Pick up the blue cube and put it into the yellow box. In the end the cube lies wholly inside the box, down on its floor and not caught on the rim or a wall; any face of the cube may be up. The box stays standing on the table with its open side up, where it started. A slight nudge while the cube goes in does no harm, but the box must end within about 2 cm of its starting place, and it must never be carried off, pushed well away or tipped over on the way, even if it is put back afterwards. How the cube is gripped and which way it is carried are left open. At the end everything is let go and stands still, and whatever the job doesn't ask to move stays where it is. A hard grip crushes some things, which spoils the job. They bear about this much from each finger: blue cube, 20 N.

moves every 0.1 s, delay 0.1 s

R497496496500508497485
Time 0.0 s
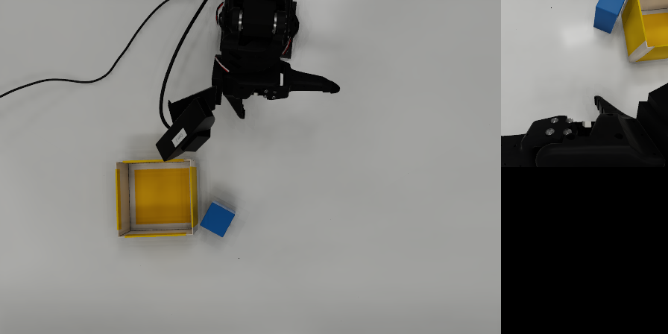C588 R505647265496589455400500509115

R494493492501515494485
R493491490501518493475
R494492492501518493483
R494493492501517494475
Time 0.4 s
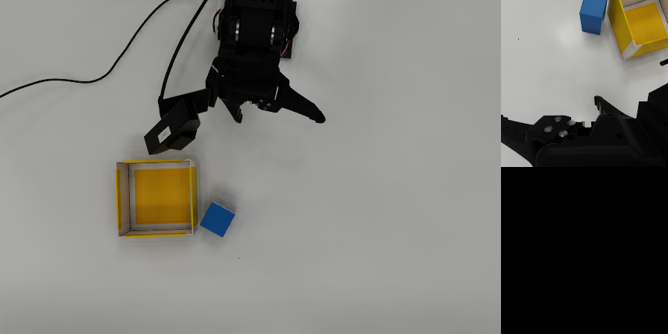C588 R503645262495591458405509531089

R494494492501517494483
R494495492501518494475
R494495492501517494483
R494495493501517494490
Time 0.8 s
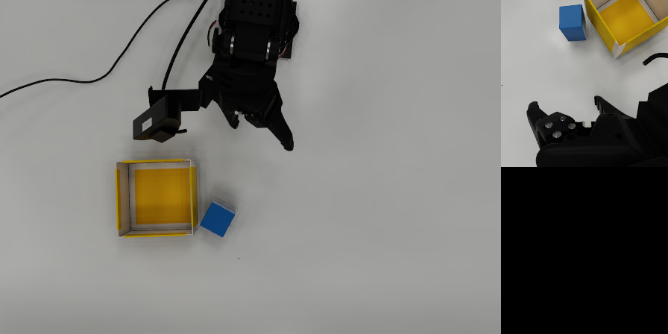C588 R502644259494592462417517553060

R494495493500518494500
R494495492500518494500
R494495492501517494500
R494495492501517494500
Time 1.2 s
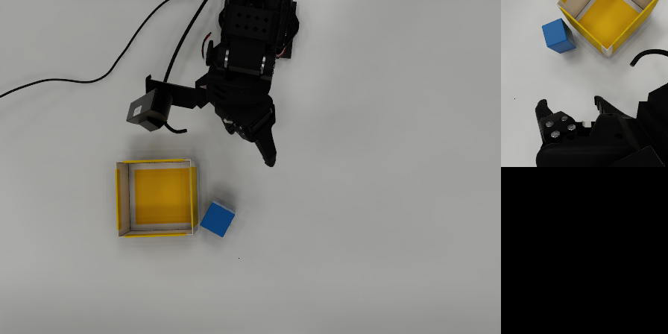C588 R500642256494594466435522573059

R494496493501518494500
R494496493501518494500
R494496493501518494500
R495497493501517495500
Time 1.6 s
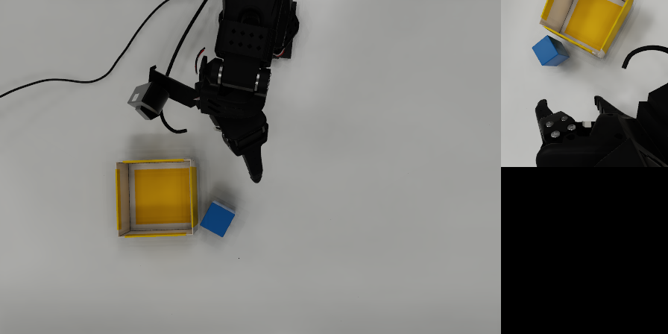C588 R498641254494595470458525587059

R494498494502518495500
R494497494502518495500
R494497493502518495500
R493497492501518495500
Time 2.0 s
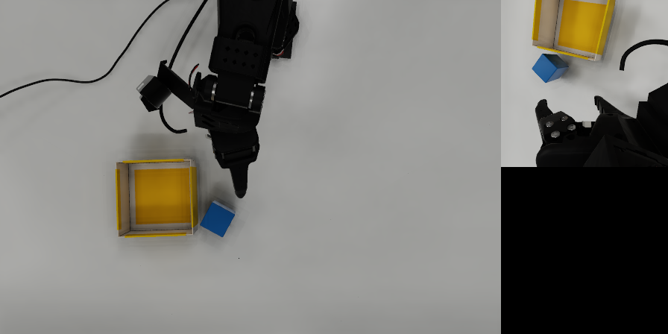C588 R497640250494596472484527595059

R493497493502518495500
R493498494502518495500
R494499493502518495500
R493499492502518495500
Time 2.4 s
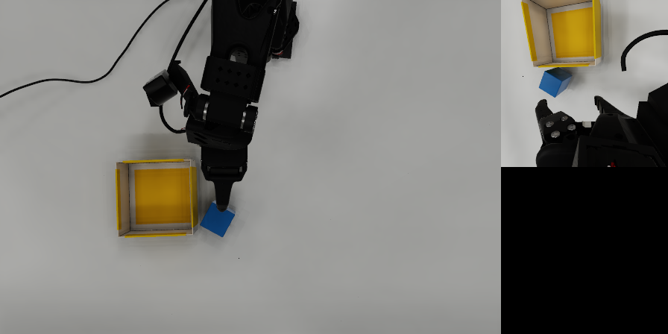C588 R494640247494597475511525596059

R493499493503515496500
R495499496502511497500
R495500497501509498500
R495500496501509498500
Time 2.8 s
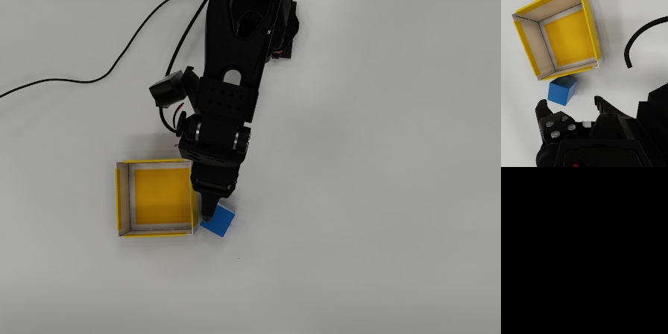C588 R493640244495597478528522593059

R494500495502509498500
R494500495502509498500
R495500497501507499500
R497500500501503499500
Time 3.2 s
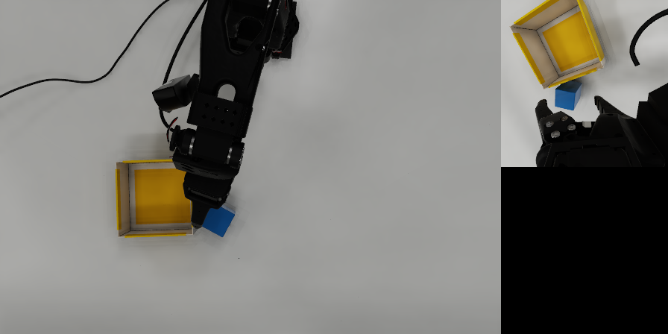C588 R491640242495598480538521590059

R498499501
R498499501
R498500501
R498500502
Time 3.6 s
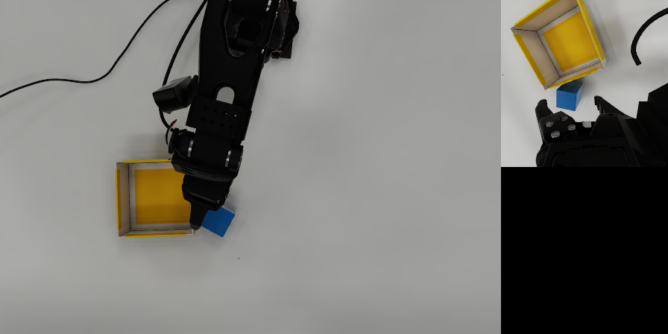C588 R491640242495598480539520590059

hold
hold
hold
hold
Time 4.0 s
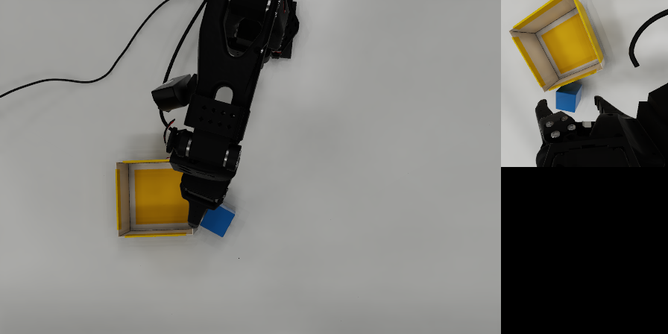C588 R491640242495598481540519590059

R506503488503496499500
R511506477505492499500
R509505482503493499500
R506510489502496499500
R505516492503497499500
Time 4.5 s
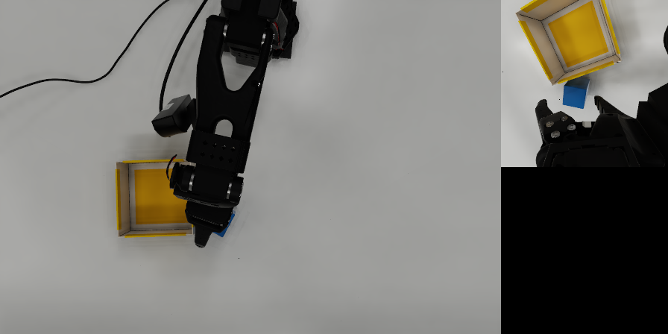C588 R492643236498599487535513593059

R505516492503497499500
R503509492
R503507495500498500500
R503508497
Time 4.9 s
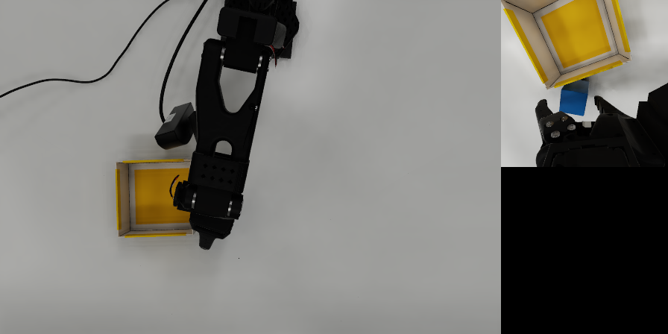C588 R493648235499600493534507594059

R504509498
R504508498
R504509500502499500500
R502505498501499500494
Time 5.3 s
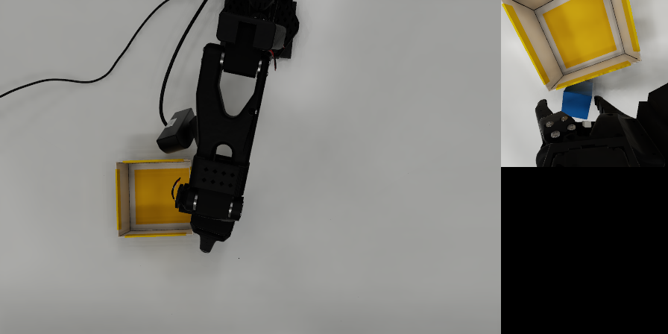C588 R493651234499600492534508594059

R500501495500499500494
R501500496500499500488
R501499497499499500488
R502500500500499500488
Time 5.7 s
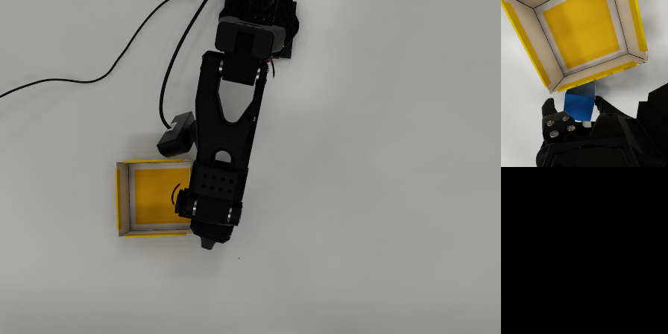C588 R493651233499600492534508594046

R502500499500499500488
R502500499500499500488
R502500500500499500488
R501501500500499500489
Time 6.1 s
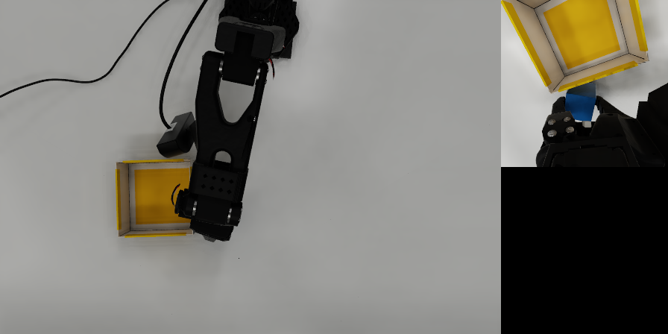C588 R493651233499600492534508594036

R501501500500499500494
R501500500500500500494
R501500500500500500494
R501501500500500500504
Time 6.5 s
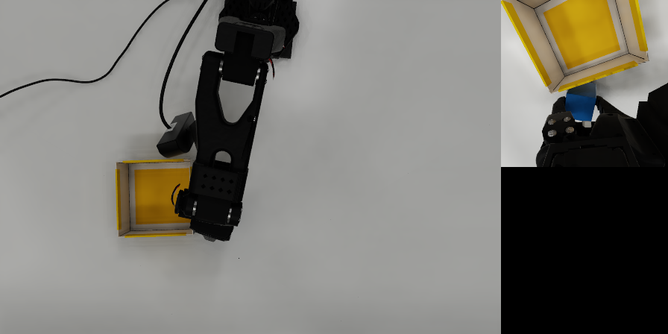C588 R493651233499600491534508594036

hold
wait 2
R502483499498499500500
R503467498496498501500
R502454497491499502500
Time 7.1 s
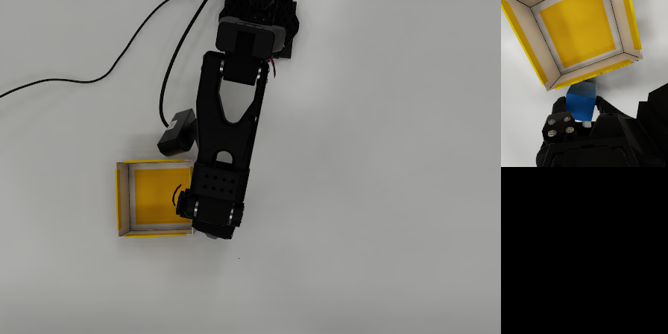C588 R494647234499600493533507594036

R500447496487500503500
R495451499484502503500
R490457500481504504500
R481468504484509504500
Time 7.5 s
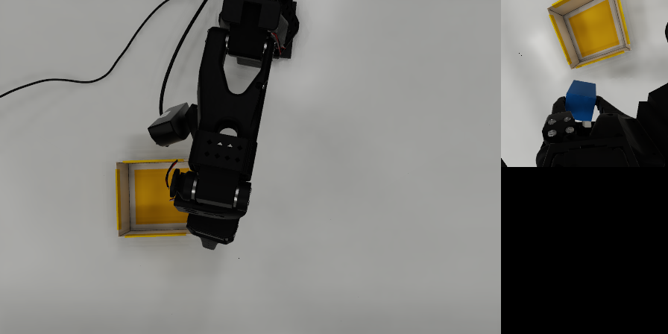C588 R494629233496597476532524592036

R473476506487513503500
R471494508497514501500
R474507509504513499500
R478509508505511498500
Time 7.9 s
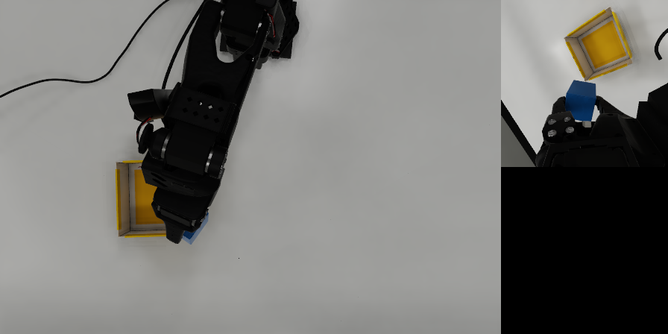C588 R483623235488594467546534582036

R483510506505508498500
R486509504504506498500
R489507503503505499500
R490505503501505499500
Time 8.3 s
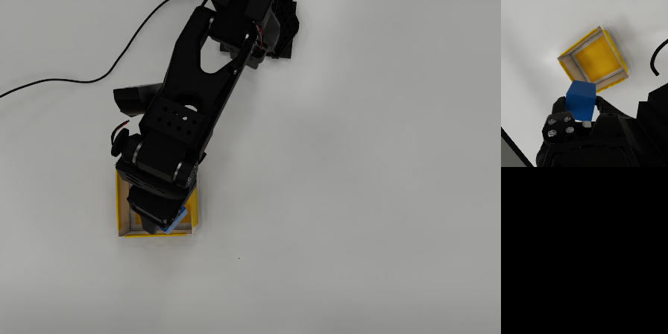C588 R479628237489596475553527580036

R491505503501504499500
R491505503502504499500
R492505503501504499500
R492504502501504500500
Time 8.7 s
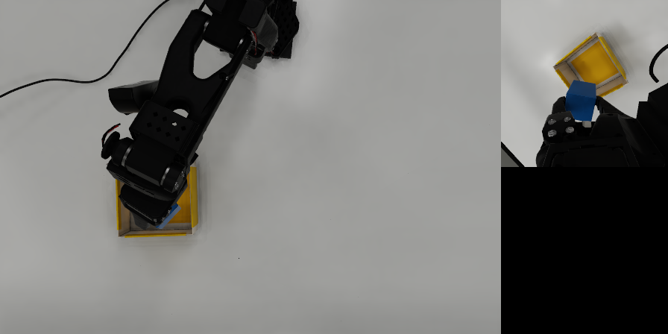C588 R477630238489597478557524579036

R493503502501503500500
R494502502
R495499501
R496499500
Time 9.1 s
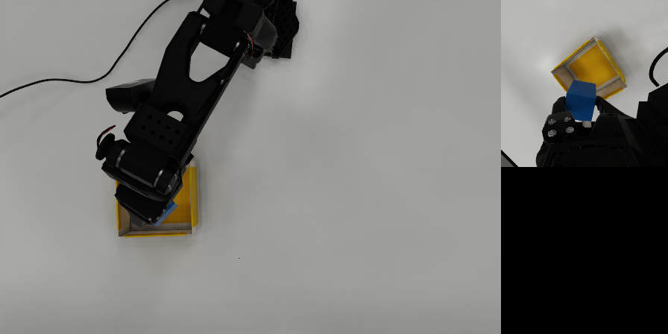C588 R476631239490598480558522579036

R496499500
R497499501
R496499501
R497499500
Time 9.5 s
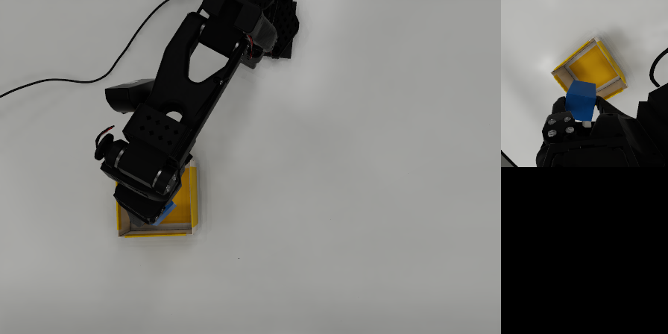C588 R475631239490598480559522578036

hold
hold
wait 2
R498515502505501497500
R497527503510502494500
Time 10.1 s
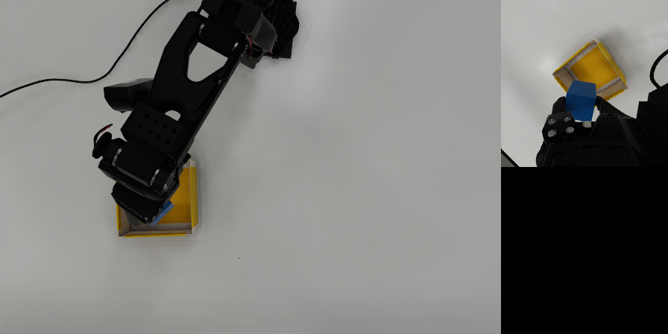C588 R474632238490598481560522577036

R498523503509502495500
R500519502507501496500
R500520502508500495500
R500520503508501495500
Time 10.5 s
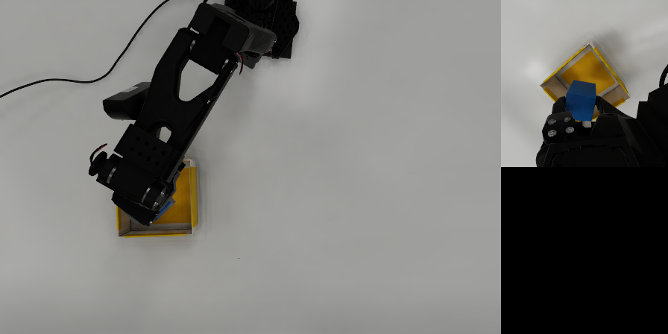C588 R474642239497600494562507578036

R500514502506501496500
R501511501504500498500
R500509500
R501509502
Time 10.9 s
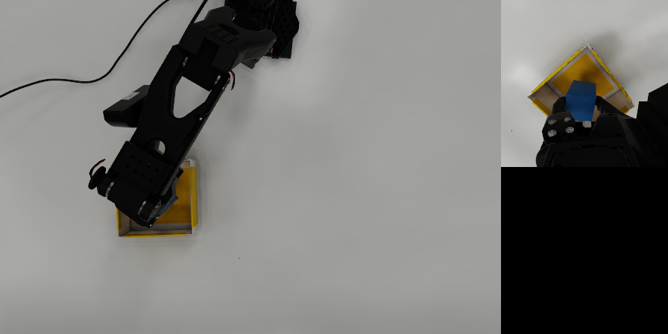C588 R473646239499600497562503578036

R502510502
R501509502
R501509502
R502507503
